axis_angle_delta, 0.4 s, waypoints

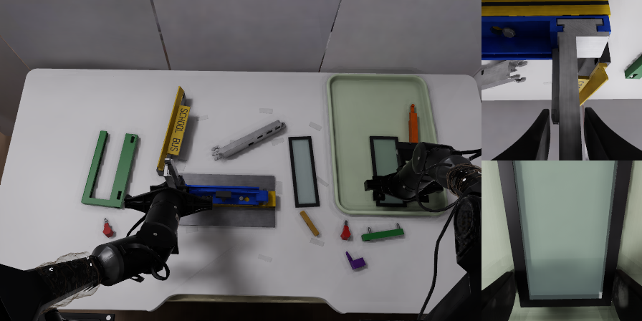R 318 -354 14, 0 0 -100, -1 -100 0, 70. L 292 133 127, 69 0 -72, 1 100 0, 24. Camera 32 2 929, 37 0 -93, 2 -100 1

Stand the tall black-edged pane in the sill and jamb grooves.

right position: 0.3 0.9 4.4; rotation: 0.48 -0.41 0.77 2.0; gripper: 2.9
left position: -3.3 -0.6 3.1; rotation: -0.74 0.24 0.63 3.1; gripper: 2.4
